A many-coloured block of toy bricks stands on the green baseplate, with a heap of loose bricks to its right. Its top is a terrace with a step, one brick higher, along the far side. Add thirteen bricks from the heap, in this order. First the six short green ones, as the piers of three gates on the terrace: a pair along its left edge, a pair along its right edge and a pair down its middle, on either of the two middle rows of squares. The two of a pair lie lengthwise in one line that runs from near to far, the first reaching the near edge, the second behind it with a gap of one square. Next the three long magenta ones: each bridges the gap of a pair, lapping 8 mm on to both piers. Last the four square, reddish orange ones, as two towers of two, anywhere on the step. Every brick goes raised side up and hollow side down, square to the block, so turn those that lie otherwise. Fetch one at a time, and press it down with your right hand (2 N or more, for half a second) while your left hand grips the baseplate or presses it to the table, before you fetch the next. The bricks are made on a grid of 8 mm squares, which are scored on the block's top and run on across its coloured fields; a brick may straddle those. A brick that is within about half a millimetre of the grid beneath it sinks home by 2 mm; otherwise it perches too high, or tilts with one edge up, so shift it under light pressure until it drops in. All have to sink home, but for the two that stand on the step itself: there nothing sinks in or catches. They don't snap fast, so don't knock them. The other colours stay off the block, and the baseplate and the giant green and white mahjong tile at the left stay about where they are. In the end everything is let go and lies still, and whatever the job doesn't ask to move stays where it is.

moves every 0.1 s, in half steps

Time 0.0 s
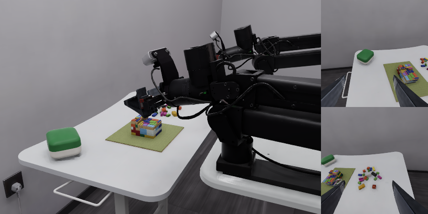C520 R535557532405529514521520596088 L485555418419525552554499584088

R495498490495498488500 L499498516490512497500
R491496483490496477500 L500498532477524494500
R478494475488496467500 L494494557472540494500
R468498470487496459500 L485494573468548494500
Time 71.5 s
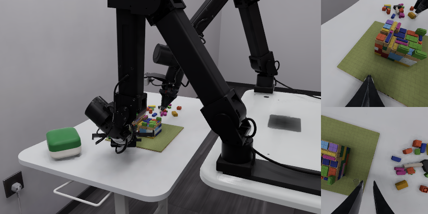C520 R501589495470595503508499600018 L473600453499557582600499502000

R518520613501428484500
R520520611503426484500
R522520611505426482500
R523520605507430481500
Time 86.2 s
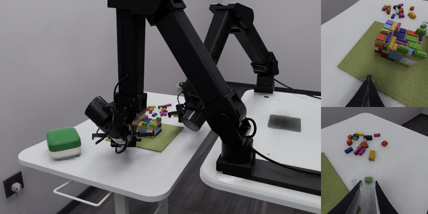C520 R519596494469553579593499537025 L473600453499557582600499502000

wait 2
R496514502
R492530507500496500500
R492528507
R494516504
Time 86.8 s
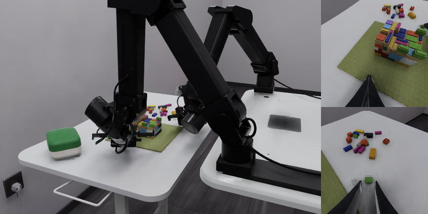C520 R518599494468553578593500538025 L473600453499557582600499502000

R494508504
R497510508
R497510508
R497510508
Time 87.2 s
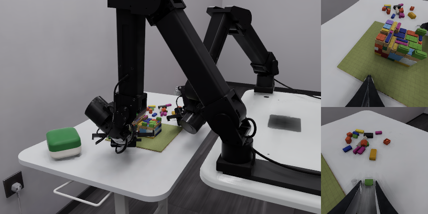C520 R517600496468553578592500538025 L473600453499557582600499502000

R496508506
R496508504
R498506502
R498504502
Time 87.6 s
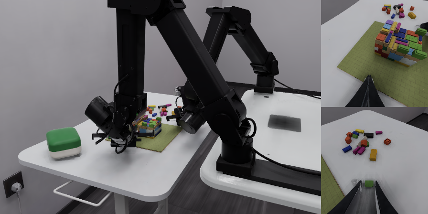C520 R517600496468553578592500538025 L473600453499557582600499502000

R500504502
R500506502
R500504502
hold
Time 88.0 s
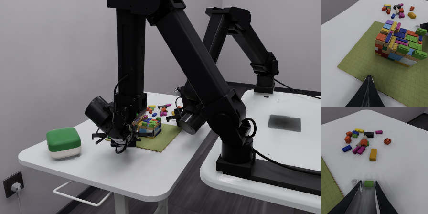C520 R517601496468553578592500538025 L473600453499557582600499502000

hold
hold
hold
R500500500500500500484
R500500500500500500484
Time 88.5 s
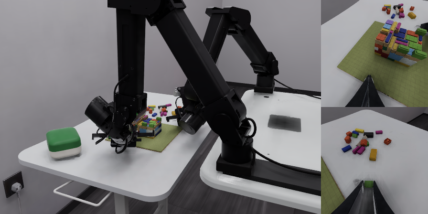C520 R517601496468553578592500538016 L473600453499557582600499502000

R500500500500500500492
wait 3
R500496500500500500506
R500490500
R500484500
R498476500496500498500
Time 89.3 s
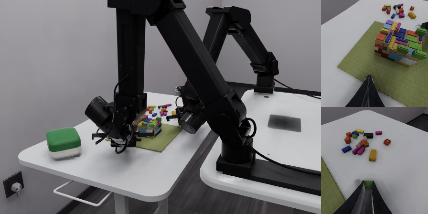C520 R517600496468553578592500539014 L473600453499557582600499502000

R496478498481500493500
R494484498467500486500
R488496495444500478500
R485502491430498473500
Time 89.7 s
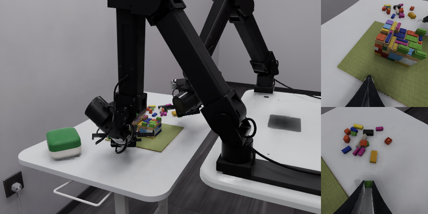C520 R516597498474573564593500538014 L473600453499557582600499502000

R481506487422496469500
R483508485420494468500
R485508483420494468500
R485504481418494468500
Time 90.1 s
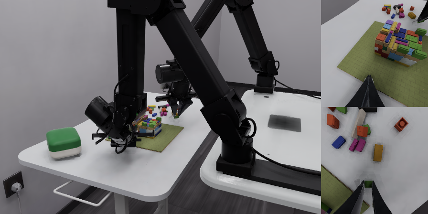C520 R513599498493597521593499536014 L473600453499557582600499502000

R483502481418492470500
R484498479416492472500
R491502481426494473500
R495500480434494477500
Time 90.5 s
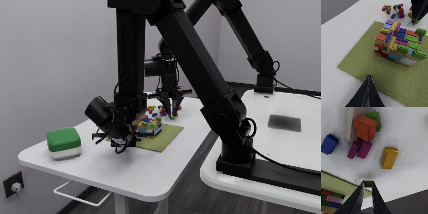C520 R509600498511596476593499537014 L473600453499557582600499502000

R497500480453494485500
R499500482467496490500
R497500484482498495500
R497500486488500499500
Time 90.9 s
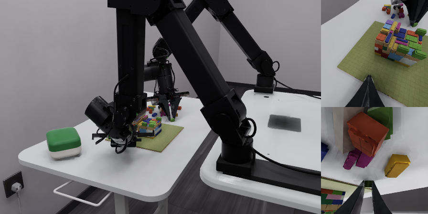C520 R509601497518591462592498539014 L473600453499557582600499502000

R497500488492500503500
R495500488492500503500
R495500490494500502500
R495500490
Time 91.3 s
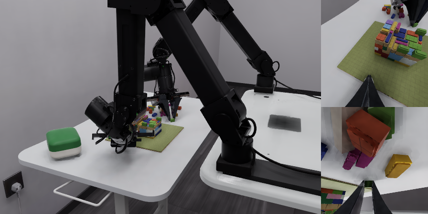C520 R509602497518590461592499539014 L473600453499557582600499502000

R495500490
R495500490
R495500490
R497500492
R498500494
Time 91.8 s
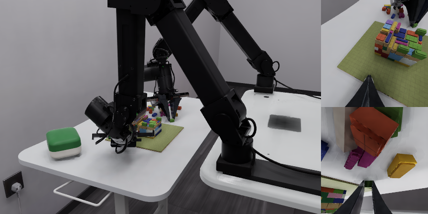C520 R509602496517590459592500539014 L473600453499557582600499502000

R500500496
hold
hold
hold
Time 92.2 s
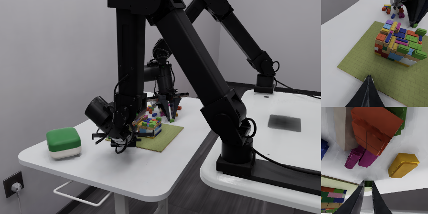C520 R509602496517589459592501539014 L473600453499557582600499502000

R500500500500500500514
R500500500500500500508
hold
hold
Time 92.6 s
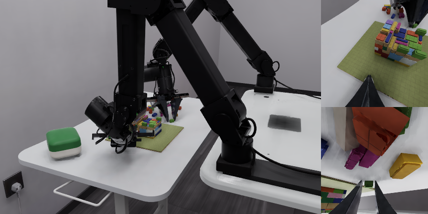C520 R509602496517589458592501539023 L473600453499557582600499502000

hold
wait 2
R500492502
R500488502
R498482502
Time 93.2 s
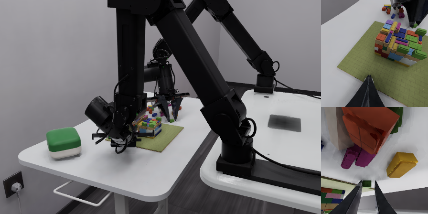C520 R510601496518589459592499539023 L473600453499557582600499502000

R494476502502498502500
R494474502509482507500
R498478502517468511500
R502484498525446518500
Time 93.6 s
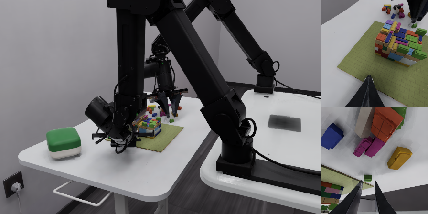C520 R509598496519593468586500551023 L473600453499557582600499502000

R502488498532430526500
R500490500534420534500
R498492502533416540500
R492494503525416546500
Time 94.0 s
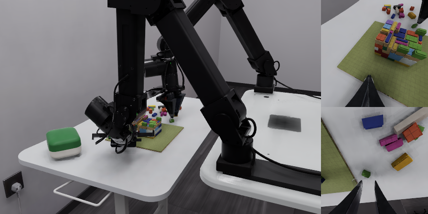C520 R511597496509599495550500587023 L473600453499557582600499502000

R488494501521414549500
R484492501514414553500
R484492497508412556500
R480490495500418554500
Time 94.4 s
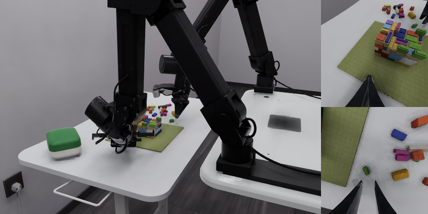C520 R513598497481598499498500600023 L473600453499557582600499502000

R477488494496422552500
R477486492493440541500
R477486492492456531500
R479488489493474521500
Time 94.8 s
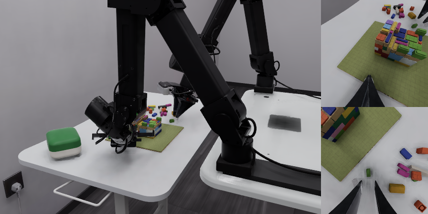C520 R512598497464592487465499594023 L473600453499557582600499502000

R485490489495488512500
R487490493496496506500
R490490495496498504500
R492490495
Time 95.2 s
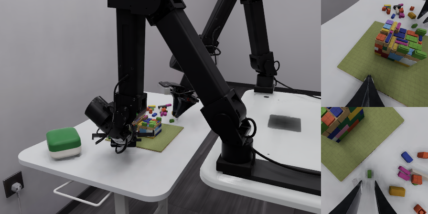C520 R511597497462592485462499592023 L473600453499557582600499502000

R491490493
R492494495
R494496498
R496498498
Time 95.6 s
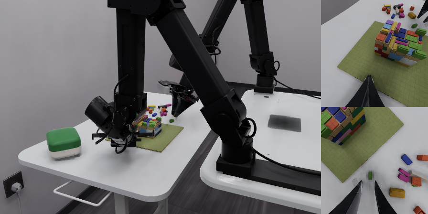C520 R511596496461591484461500592023 L473600453499557582600499502000

hold
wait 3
R496510500500500500494
R492520501500498500494
R492522501
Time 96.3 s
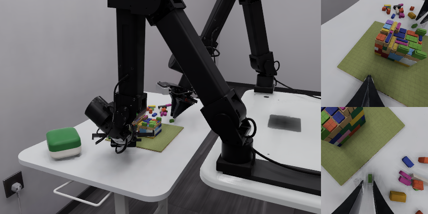C520 R509598496461591483461500592017 L473600453499557582600499502000

R494518498
R496512498
R498512498
R498510500
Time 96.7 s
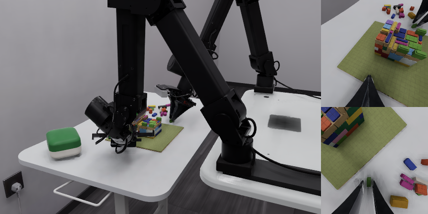C520 R508600496461590483461500592017 L473600453499557582600499502000

R500508500
R502504500
R502504500
R502504500
R502504500
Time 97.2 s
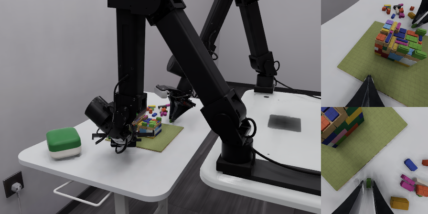C520 R508601496461590483461500592017 L473600453499557582600499502000

hold
hold
hold
R500500500502500500488
R500500500502500500488
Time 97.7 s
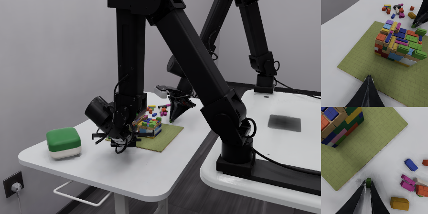C520 R508601495461590483460500592008 L473600453499557582600499502000

hold
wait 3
R502496502
R502492502
R498484498500506500500
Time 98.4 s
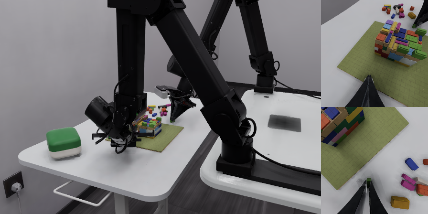C520 R509601495462591484461500592006 L473600453499557582600499502000

R491474493500510502500
R476458474498530502500
R465448460498548500500
R450438443496574500500
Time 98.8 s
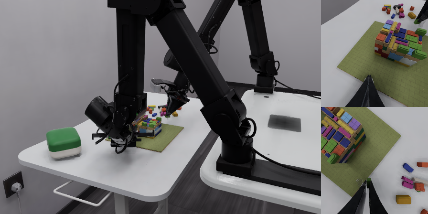C520 R503592488458590491479500598006 L473600453499557582600499502000

R441436436496592498500
R450456445498590496500
R463476460500580496500
R481500483502556496500
